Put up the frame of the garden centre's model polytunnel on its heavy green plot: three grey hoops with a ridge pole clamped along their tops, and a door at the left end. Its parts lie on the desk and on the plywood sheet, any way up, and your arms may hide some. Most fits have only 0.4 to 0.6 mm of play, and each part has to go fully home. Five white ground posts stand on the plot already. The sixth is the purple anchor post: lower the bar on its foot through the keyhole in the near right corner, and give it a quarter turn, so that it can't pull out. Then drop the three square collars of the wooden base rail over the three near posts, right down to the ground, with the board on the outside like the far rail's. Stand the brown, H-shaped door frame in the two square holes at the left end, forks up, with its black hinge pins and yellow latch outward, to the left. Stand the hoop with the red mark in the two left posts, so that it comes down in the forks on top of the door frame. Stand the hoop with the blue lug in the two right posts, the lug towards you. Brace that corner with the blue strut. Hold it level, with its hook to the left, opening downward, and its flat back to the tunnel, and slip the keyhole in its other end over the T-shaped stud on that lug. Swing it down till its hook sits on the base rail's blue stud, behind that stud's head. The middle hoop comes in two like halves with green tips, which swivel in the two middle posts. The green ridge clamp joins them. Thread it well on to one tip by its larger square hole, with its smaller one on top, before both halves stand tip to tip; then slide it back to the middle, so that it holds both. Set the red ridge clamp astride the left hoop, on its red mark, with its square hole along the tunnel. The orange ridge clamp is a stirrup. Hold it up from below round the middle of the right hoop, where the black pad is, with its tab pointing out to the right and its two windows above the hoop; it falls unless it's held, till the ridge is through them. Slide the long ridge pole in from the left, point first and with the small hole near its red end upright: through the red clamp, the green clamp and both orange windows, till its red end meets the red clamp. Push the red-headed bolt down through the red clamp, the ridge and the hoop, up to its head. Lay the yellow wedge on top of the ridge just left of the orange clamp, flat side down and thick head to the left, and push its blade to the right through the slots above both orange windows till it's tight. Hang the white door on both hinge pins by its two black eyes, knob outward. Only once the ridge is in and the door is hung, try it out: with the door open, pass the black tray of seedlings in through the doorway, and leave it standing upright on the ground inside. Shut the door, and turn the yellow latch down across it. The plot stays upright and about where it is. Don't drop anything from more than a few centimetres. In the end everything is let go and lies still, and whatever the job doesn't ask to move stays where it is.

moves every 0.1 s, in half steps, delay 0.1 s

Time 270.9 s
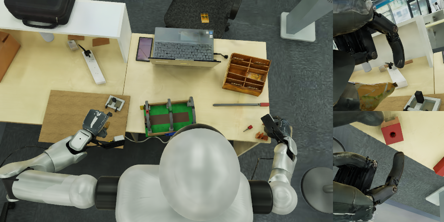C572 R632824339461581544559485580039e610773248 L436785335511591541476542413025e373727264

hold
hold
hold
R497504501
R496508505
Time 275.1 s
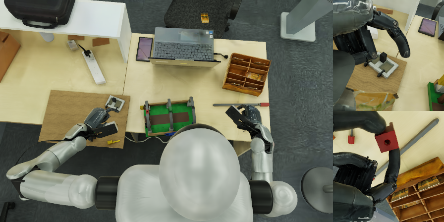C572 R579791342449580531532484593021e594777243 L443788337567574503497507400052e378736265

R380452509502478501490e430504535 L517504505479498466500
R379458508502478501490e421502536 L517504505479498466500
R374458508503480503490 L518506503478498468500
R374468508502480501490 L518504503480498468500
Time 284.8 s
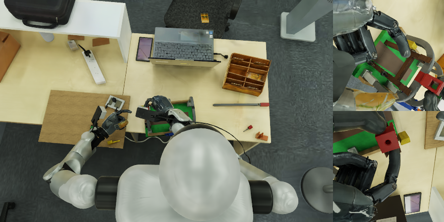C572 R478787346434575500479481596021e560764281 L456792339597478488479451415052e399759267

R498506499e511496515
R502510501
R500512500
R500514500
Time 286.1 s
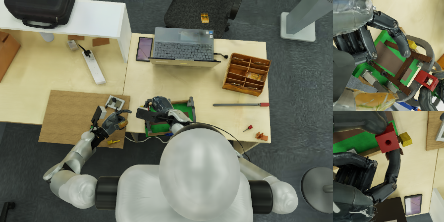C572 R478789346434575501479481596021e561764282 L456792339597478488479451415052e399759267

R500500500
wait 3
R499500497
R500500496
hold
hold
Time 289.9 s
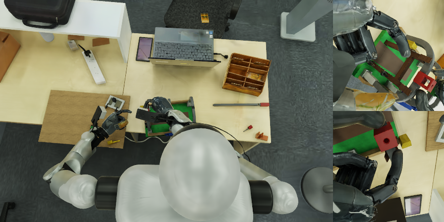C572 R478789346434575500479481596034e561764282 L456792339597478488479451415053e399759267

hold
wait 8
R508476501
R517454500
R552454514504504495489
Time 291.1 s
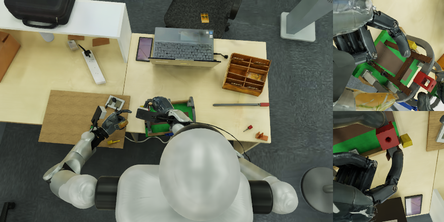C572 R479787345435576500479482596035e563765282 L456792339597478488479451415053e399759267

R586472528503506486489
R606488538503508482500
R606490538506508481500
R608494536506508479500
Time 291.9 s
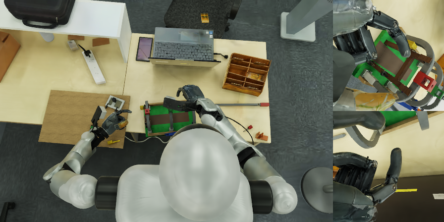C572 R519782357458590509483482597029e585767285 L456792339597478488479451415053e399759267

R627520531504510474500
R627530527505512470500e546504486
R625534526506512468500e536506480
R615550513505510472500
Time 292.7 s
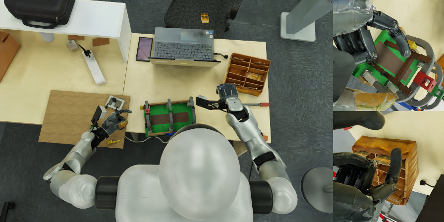C572 R568800366502598519491481598029e604768279 L456792339597478488479451415053e399759267

R591594489503512471500
R585600486502510468500
R581602485502510468500
R546562488500506483500
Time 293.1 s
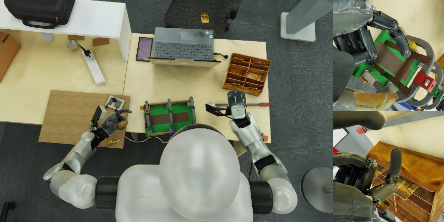C572 R587818365526594521495479598029e605769274 L456792339597478488479451415053e399759267

R511522494
R495498502
hold
hold
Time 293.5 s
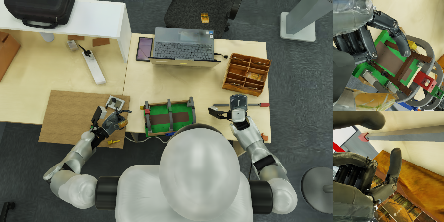C572 R591824363531593520495480598029e604770274 L456792339597478488479451415053e399759267

hold
R503502510
R506506517
R508506518
R505504515498500499500
R503502510
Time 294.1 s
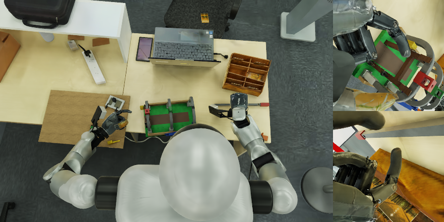C572 R592825366531593520496480598029e603769277 L456792339597478488479451415053e399759267

R503506508
R505510509
R505510509
R502506507
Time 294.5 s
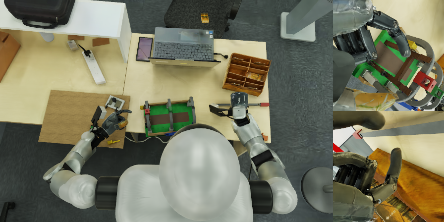C572 R593826368531593520496481598029e602768279 L456792339597478488479451415053e399759267

R501502503
hold
hold
hold
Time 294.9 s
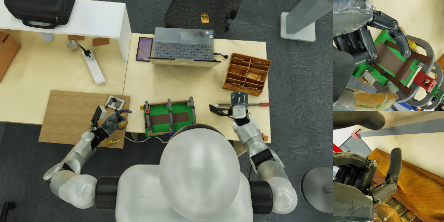C572 R593827368531593520496481598029e602768280 L456792339597478488479451415053e399759267

R502504501
R504508501498500499500
R504512501
R503510503
R502508501
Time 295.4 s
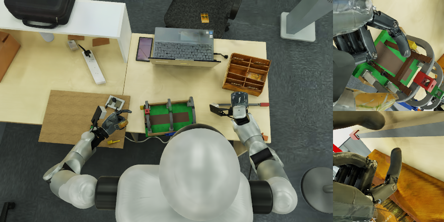C572 R594828368531593519496481598029e601767281 L456792339597478488479451415053e399759267

R500504500
R498504499500498500494
R500504500501498498494
R500504500
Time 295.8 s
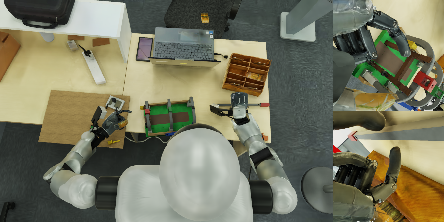C572 R594829368531593519495481598024e601767281 L456792339597478488479451415053e399759267

R500504500
R500506500
R501508498
R500500500
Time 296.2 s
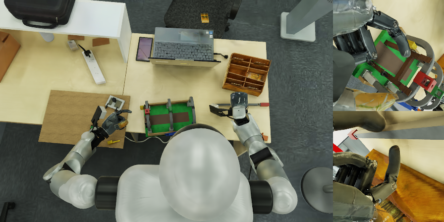C572 R594829369531593520494481598023e601767281 L456792339597478488479451415053e399759267

R500500500
R503504499
hold
hold
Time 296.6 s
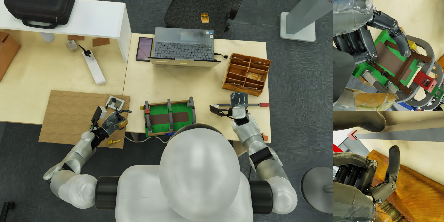C572 R594829369532593520494481598023e601767281 L456792339597478488479451415053e399759267

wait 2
R501502498502500501492
R501502498499502502492
R501502498499502502484
R500502500500500500488
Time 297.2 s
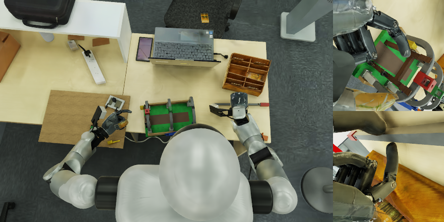C572 R594830368531593520495481598012e600767281 L456792339597478488479451415053e399759267

R500500500500500500493
R500500500500500500494
R500500500500500500494
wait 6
R503474497 L512490498503500503478
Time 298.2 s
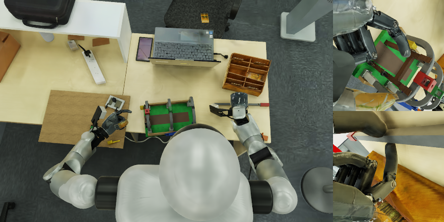C572 R594830368531593519495481598010e601767281 L456792339597478488479451415053e399759267

R507450494501500503494 L522482494507500509478
R534424475503500510494 L525478491509500510481
R560412453501500513494 L525478491508498512493
R565404440501500520494 L527478491508498512500
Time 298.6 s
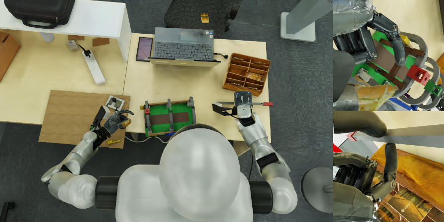C572 R597818365527594520496481598010e609768274 L460789338598484488482454413029e398759265

R551402436500500528494 L526478489509500510500e502504479
R528396434500500539494e550492423 L528480490509498510500e504506480
R514392432501500546494e531496426 L530482488509498510500
R492398432500500554494 L532482489508500512500
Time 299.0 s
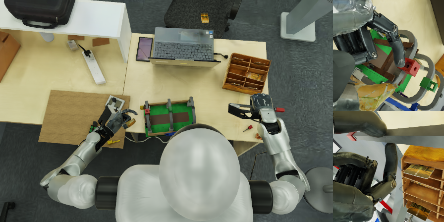C572 R605797352503598519501481598010e623766259 L466784337599493489487459410027e397759262

R485404436500500554494 L530480490510498513500
R471410443501500556494 L530480490511498511500
R464418449501502556494 L530482488509500510500
R454426454499502558494 L532484489508500512500
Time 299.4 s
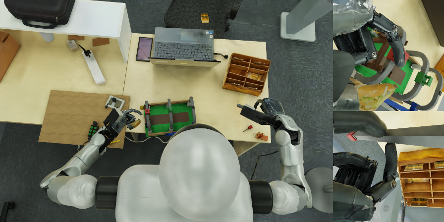C572 R600778340463591519508483598010e622767249 L472780335599503490492465407027e397759260

R446430457499502558494e430536487 L534482490510498513500
R437438462501500558494e421536488 L534484490511498511500
R432442466502502559494 L534484490511498511500
R425450468501502558494 L534486490510498513500
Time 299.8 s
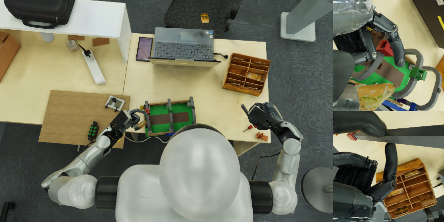C572 R588764332428567518515489598010e610773245 L478777334599513492496471404027e398760260

R417454471501500558494 L534484490511498511500
R406464476499500558494e443510460 L533486492511498511500
R399470479498500559494e438504456 L535486492511500511500
R387480481498498559494 L535488492510500513500
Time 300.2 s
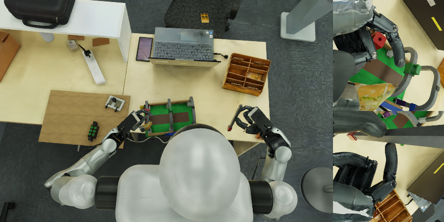C572 R570755327407532520519496598010e595776239 L485775332597522495500478402027e400762260

R380482487500498560494 L535488492510498513500
R375496496499500558494 L535488492511498511500e525516497
R374508502498500553494e421486471 L536488491511498511500e527516498
R376526513498498544494e454490490 L536492491511498511500
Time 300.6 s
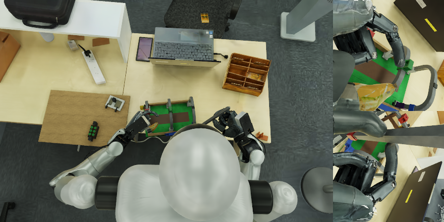C572 R546752325402492520519503598010e575775233 L491773330595532498503486401027e404764261

R380542519498498532494 L536492491511498511500
R385552530497498523494 L535492492511498511500
R389556536499498519494e471500551 L536492491511498511500
R435534522500500511494e496504537 L523494496507500505500
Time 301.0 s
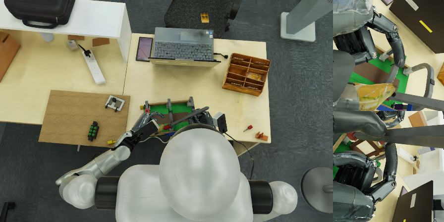C572 R523761330406471519518508598010e565773234 L498773328591541503506494400027e408766261

R479510505 L509494499
hold
hold
hold
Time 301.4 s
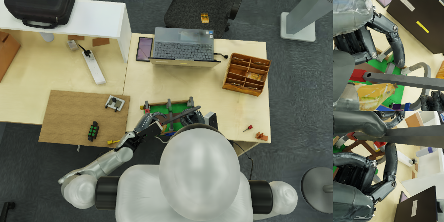C572 R517764331407469519517508598010e565774238 L500772328591542503505496400027e410767262

hold
L513504510502500501500
L522508515
L526508515501500503500
L523506513
L517504511
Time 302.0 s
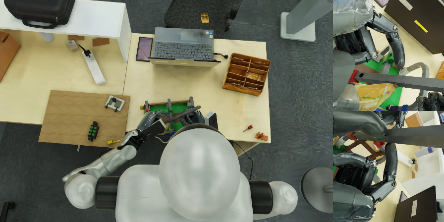C572 R518764332407469519517508598010e565774238 L503773330590543504506497400027e413768264

L510502506
L510502502
L511504500
L513506501
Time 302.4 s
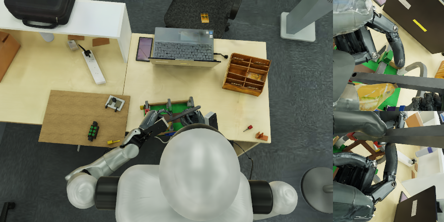C572 R518764332407469519517508598010e565774238 L506774331590543504506497400027e416769265

L513506501
L513504501
L509502499
Le510504491
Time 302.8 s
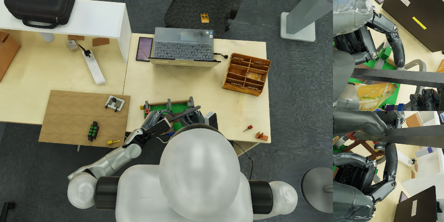C572 R518764332407469519517508598010e565774238 L508775331590543504506496400027e418769265

Le506504491
hold
hold
hold
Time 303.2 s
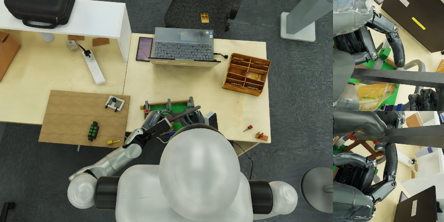C572 R518764332407469519517508598010e565774238 L508775332590543504506497400027e419770264

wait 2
L500500500502502501488
L499500497502502501488
L498500499500502500483
L498500499500500500488
L500500500500500500493
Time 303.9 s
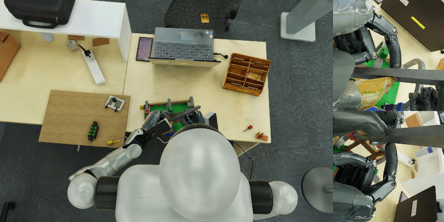C572 R518764332407469519517508598010e565774238 L508775331590543503505497400011e419770264

L500500500500500500493
L500500500500500500493
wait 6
R499500502500500500523
R499500502500500500523
R500500500500500500514
hold
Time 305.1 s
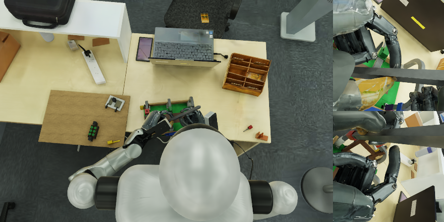C572 R518763332407469519517508598023e565774239 L508775331590543503505497400010e418770264

hold
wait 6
R510504497
R520508497
R535512494e552512499
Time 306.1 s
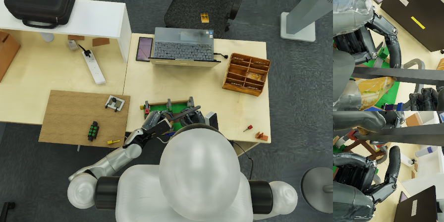C572 R519764331407469519517509598023e566774238 L508775331590543503505497400010e418770264

R540512492e565514500
R524508494
R507500498
hold
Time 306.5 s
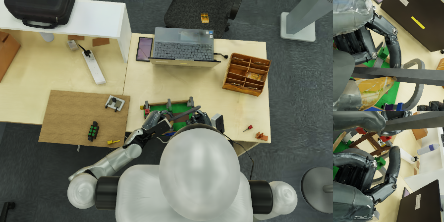C572 R524766330407469520518509598023e574776238 L508775331590543503505497400010e418770264

hold
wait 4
R492504499488494504530 L461490474499500513493
R484508498476488508530 L421478449499500523493
R479510498471486508520 L388490458500500532493
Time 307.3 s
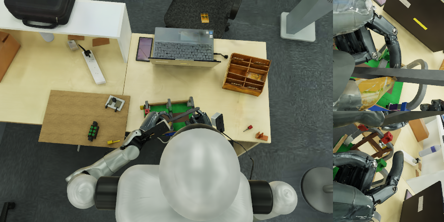C572 R524767331407468519515515598043e574776238 L504773328588547503505497400010e413768263

R479510498471488508508e514504508 L376508477498500538493
R479508498472488510505e521504513 L372518492496500542493
R480510496473486509500 L373520499498500542493e408424483
R481510499473486509500 L374524508498500542493e420422484
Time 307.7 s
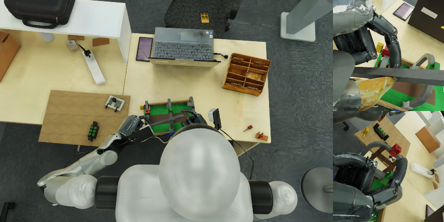C572 R519769330408466517504536593055e575776239 L480773324573568503506497400010e393756259

R480508501473488509500 L376528509497500540493
R480508501471488508500e516504519 L377530518497500540493
R482510502471488508500e525506523 L379532523499500540493
R481512499474486507500 L382534533499500540493
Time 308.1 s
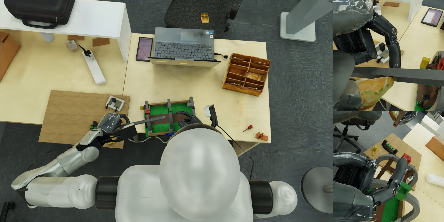C572 R516771330409463516492554584055e575777242 L456778327552585502507498400010e380741258

R481510499473488509500 L386536539498500538493
R481512499471488508500e514502525 L393538552499500534493
R480510501471488508500e522504530 L402542562500500532493
R480514501472486506500 L448534561502500522493
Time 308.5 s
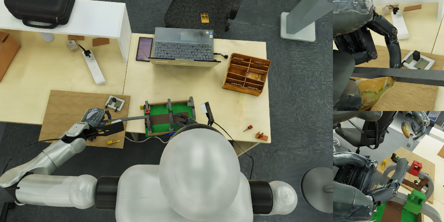C572 R512772330410460516481569570055e577777246 L434787335528596499507497400010e375732261

R480512501473486509500 L493526555502498512493
R489508500483494504500 L513510531
R496504500 L509498514
Re509500506 L503498503
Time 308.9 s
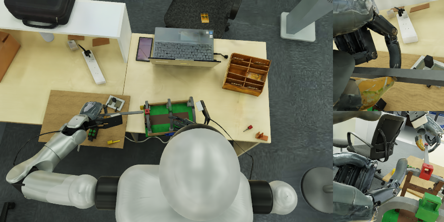C572 R509774330411458516474578557055e579777250 L430792343520598500508498400010e378737265

Re509500506
hold
hold
hold
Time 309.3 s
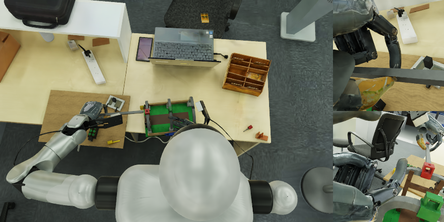C572 R509774330410459516474578557055e580777250 L430792343521598500508498400010e378737265

L501498496497498503493
L503498493494496504493
L505496493
L501498496
hold
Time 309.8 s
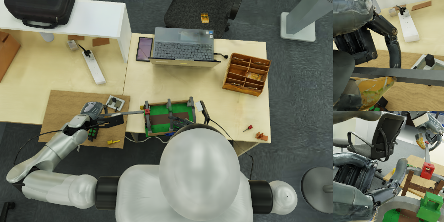C572 R509774330410459516474578557055e580777250 L431791343519598498509496401010e378737265

hold
hold
L499500497497498501493
L501498498
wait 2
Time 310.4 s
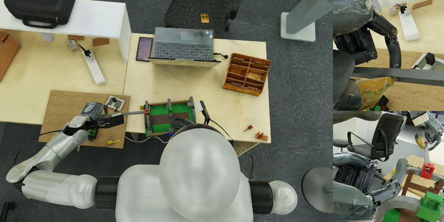C572 R509774330410459516474578557055e580777250 L431791342518598497510495401010e378737265

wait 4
L499498497
hold
hold
hold
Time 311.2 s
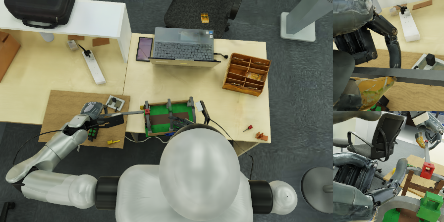C572 R509774330410459516474578557055e580777250 L431791342518598497510496401010e378736265

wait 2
L503500499
L504500500
L504500500
L506500500
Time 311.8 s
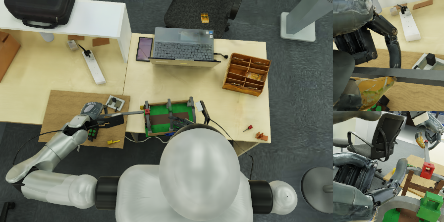C572 R509774330410459516474578557055e580777250 L431791342518598497510495401010e378736265

L508500501
L508500501
L506500500
L506500500
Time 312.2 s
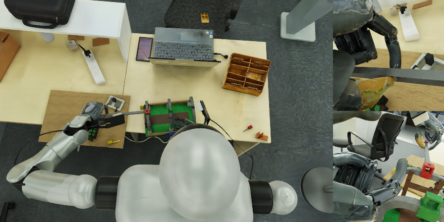C572 R509774330410459516474578557055e580777250 L432791342518598497511495401010e378737265

L510500502
L513500501
L514500501
L514500501e512520498
